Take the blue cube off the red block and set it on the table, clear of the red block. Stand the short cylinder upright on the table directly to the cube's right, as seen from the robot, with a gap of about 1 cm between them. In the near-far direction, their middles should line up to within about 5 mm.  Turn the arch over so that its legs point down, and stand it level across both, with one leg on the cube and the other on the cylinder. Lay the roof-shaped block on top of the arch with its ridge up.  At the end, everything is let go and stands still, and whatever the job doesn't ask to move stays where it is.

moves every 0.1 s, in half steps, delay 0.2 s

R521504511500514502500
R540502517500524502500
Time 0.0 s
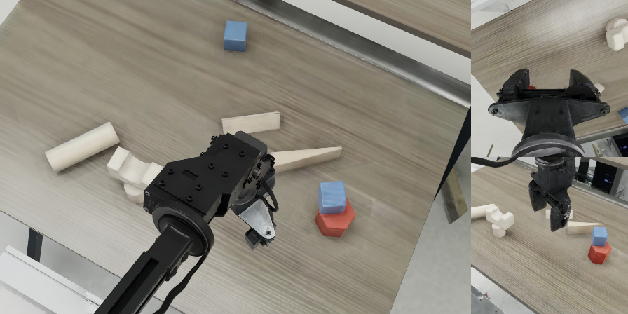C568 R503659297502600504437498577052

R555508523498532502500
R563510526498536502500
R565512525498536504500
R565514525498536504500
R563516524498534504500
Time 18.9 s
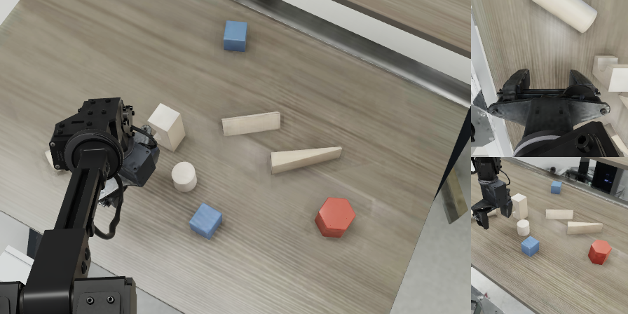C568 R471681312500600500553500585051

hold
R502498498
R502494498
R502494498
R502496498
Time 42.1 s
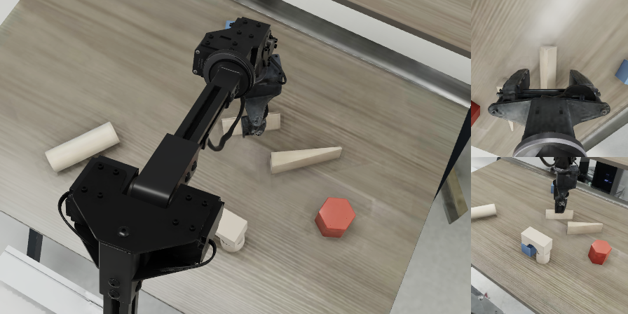C568 R507682338500600501485499599051

R504500499
hold
hold
hold
hold
hold
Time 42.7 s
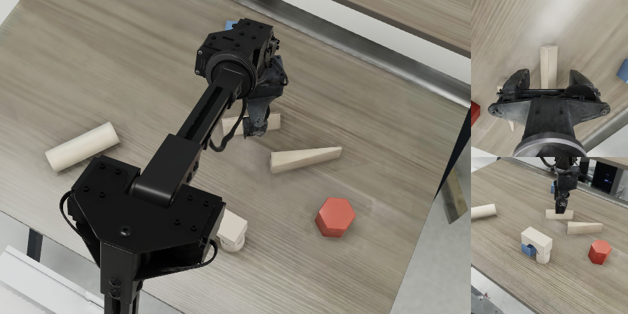C568 R507682337500600501485499599051

R500512500
R502522498
R500532498
R498534498
R498528498498502502494
R500520498498500502494
R500512498498500502488
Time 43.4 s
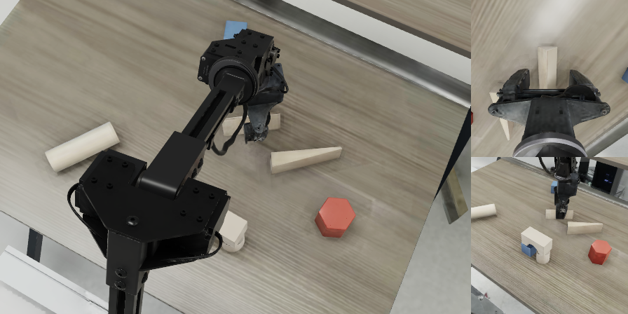C568 R507688338500600502485498599050

R500504498500500500488
R500502498500500500488
R498500500500500500488
R498500500500500500488
R500500498500500500488
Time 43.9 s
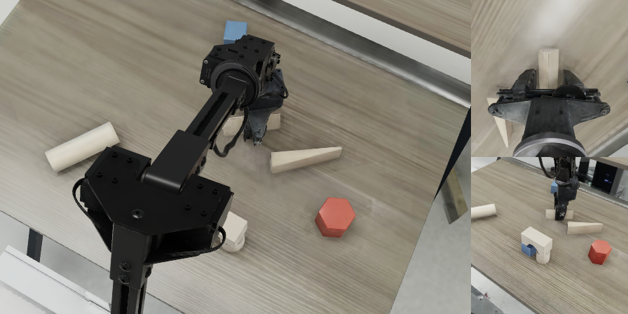C568 R508690337499600501485499599031

R500500500500500500488
R498500500500500500488
R498500500500500500494
R500500500500500500494
R502478502500500500494
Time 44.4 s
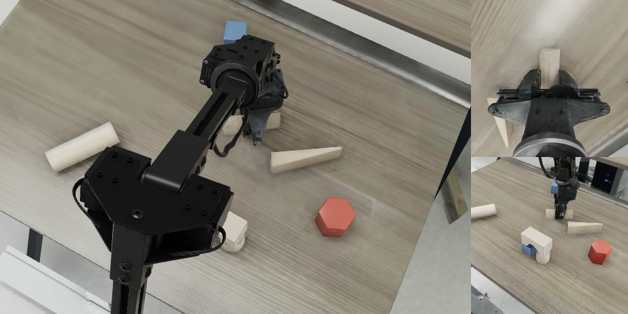C568 R507690337499600501485499599022

R501456504502500500504
R500438488502514498500
R496426469499528496500
R489424446501538494500
R483436427501538496500
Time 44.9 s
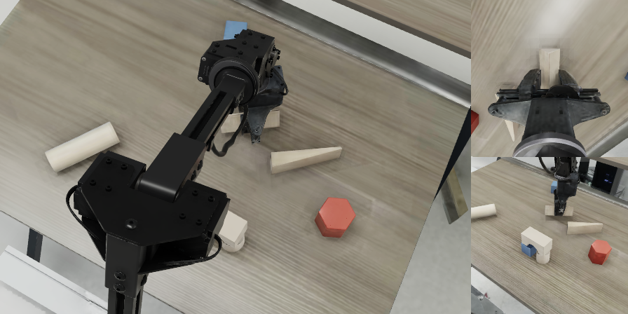C568 R507684336499600501491499600022

R482448423501534496500
R485458427501532496500
R488468440501526496500
R488472438501524496500
R488474436501526496500
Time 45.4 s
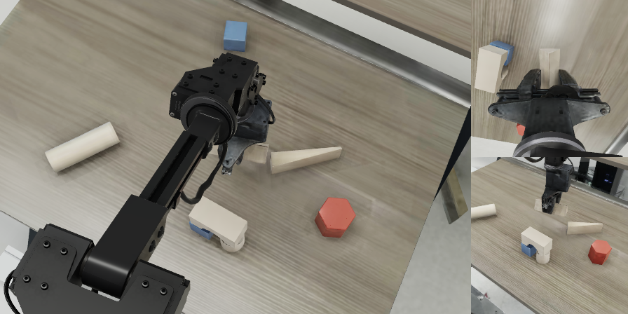C568 R502673320500600501522499597022

R488474440500524498500
R494482465502514498500
R496494471502514496500
R494502469500516498500
R494502469500514498500
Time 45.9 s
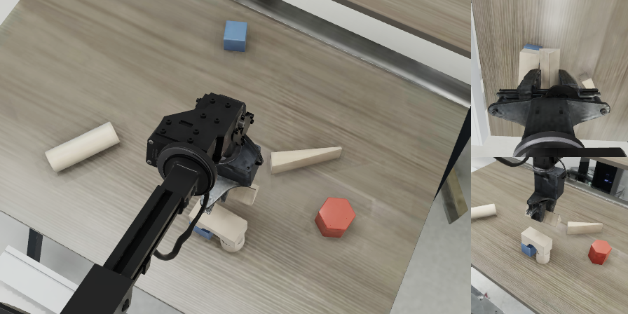C568 R499669307501600500539499592022

R497498475502512496500
R499498480504510497500
R502498486502508496500
R503502492500506498500
R502508498
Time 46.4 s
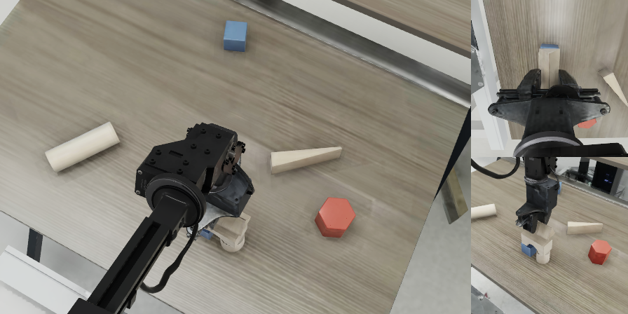C568 R497671300500600499549501587022

R502512498
R502512498
R502506498
hold
hold
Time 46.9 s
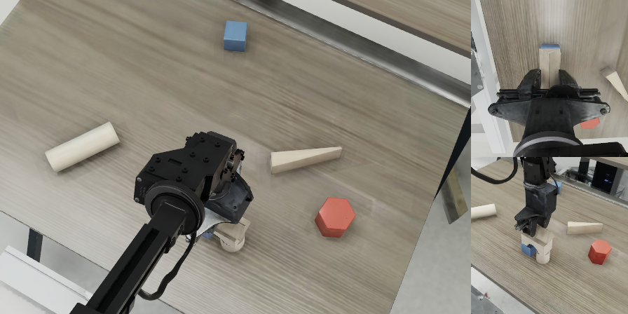C568 R497672300501600501550499587022

hold
R504506499
R502512498
R500512498
R500510500
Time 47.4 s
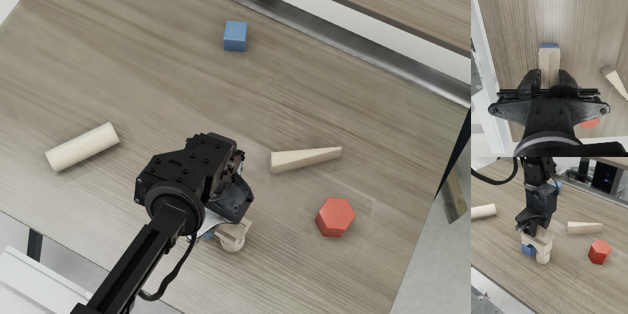C568 R497673299502600501550498586022

R500506500
R500504500
R500502500498500500520
R500502500498500500520
R500500500498500500514
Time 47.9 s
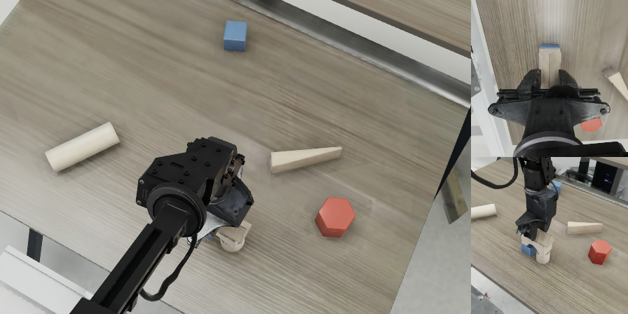C568 R497675299502600501551499586025

hold
hold
hold
hold
R500484502502500500511
R502468502502500500511
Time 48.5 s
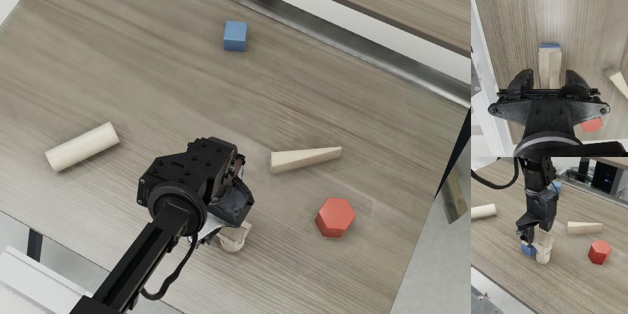C568 R497675299502600500551499586041

R502458502502498498506
R501454504
R497444496
R491436489504500501500
R485442478504498501500
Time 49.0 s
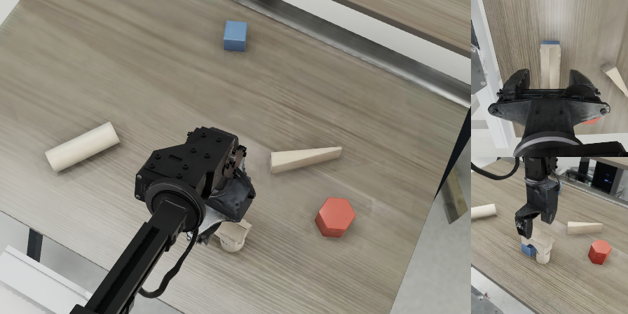C568 R497669299501600498551501586051

R478454471504496501500
R484474480
R493488493
R496494499
R496496499
